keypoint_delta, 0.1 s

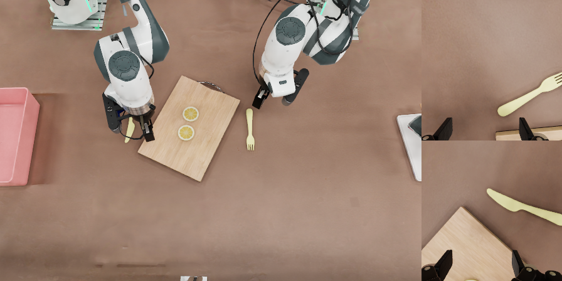R -189 962 386, -3 100 -2, -29 1 96, 80. L 195 957 494, 1 100 1, -53 1 -85, 88. Camera 1057, 2 94 33, 100 -2 0

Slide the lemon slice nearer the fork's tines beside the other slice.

R415496528509500499500498508 L500500500498500496503500503
